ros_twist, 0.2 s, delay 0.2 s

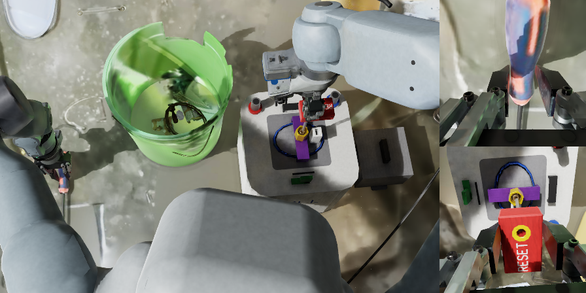R 446 -95 424, 2 -7 -100, 97 25 0, 40. L 317 490 18, -18 -4 -98, 26 -96 -1, 25. Camera -5 9 1450, 32 5 -95, 16 -99 0

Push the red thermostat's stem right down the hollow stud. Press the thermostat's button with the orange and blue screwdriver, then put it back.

right_twist: {linear: {x: 0.000, y: 0.003, z: 0.002}, angular: {x: 0.00, y: 0.00, z: 0.00}}
right_gripper: {position: 0.000}
left_twist: {linear: {x: 0.000, y: 0.000, z: 0.000}, angular: {x: 0.00, y: 0.00, z: 0.00}}
left_gripper: {position: 0.000}
